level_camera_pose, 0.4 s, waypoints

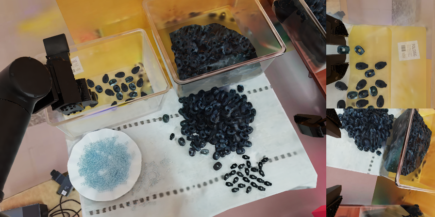R 334 704 299, -28 82 50, 84 -4 54, 82. L -219 825 349, -9 97 23, 95 1 32, 16. Camera 879, 0 92 38, 100 0 0
R583676325472582550584496554082 L445706337491597523595501532016

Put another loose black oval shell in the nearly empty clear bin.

L445714337490597522595503532027
